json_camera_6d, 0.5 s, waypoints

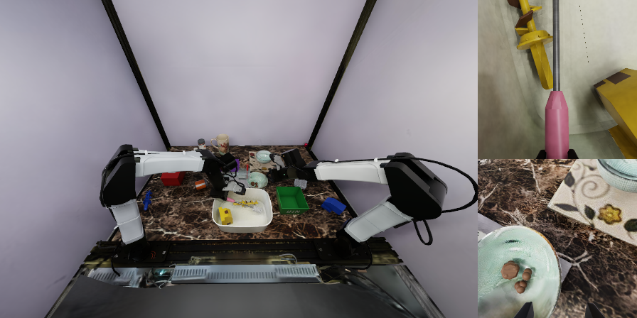R 173 88 729, -45 18 88, 87 -16 47, 40. L -67 184 642, 20 76 62, -20 65 -73, 16. Camera 643, 0 -76 -65
{"right": {"position": [0.173, 0.088, 0.729], "rotation": [-0.227, -0.970, 0.084, 0.866, -0.162, 0.473], "gripper": 0.040}, "left": {"position": [-0.067, 0.184, 0.642], "rotation": [0.959, -0.023, -0.281, -0.199, 0.653, -0.731], "gripper": 0.016}}

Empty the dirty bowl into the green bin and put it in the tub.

{"right": {"position": [0.160, 0.092, 0.756], "rotation": [-0.223, -0.971, 0.081, 0.858, -0.156, 0.489], "gripper": 0.040}, "left": {"position": [-0.067, 0.185, 0.642], "rotation": [0.959, -0.022, -0.283, -0.200, 0.652, -0.731], "gripper": 0.032}}
